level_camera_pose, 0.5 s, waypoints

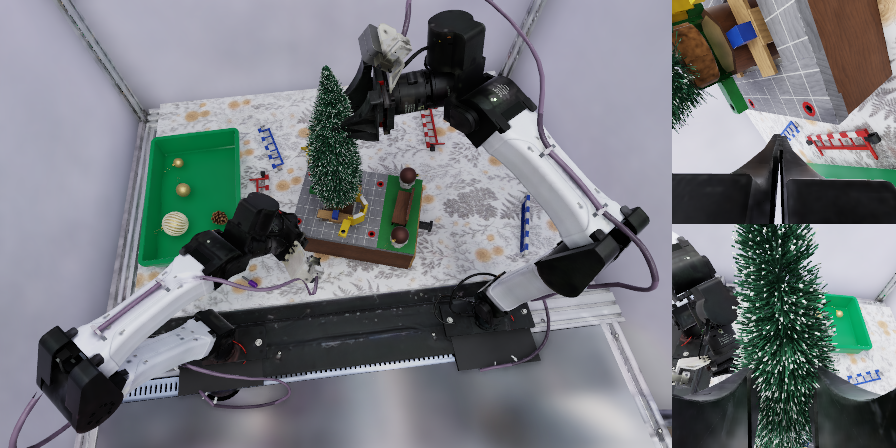R -13 452 417, -99 12 -10, -12 -15 98, 33. L -108 726 386, 53 69 50, -51 73 -46, 0. Camera 881, -2 89 46, 100 2 0
R497613354401512490488485598033 L473681346553569550449573454000

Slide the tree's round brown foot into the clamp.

R498614358401512490488486598000
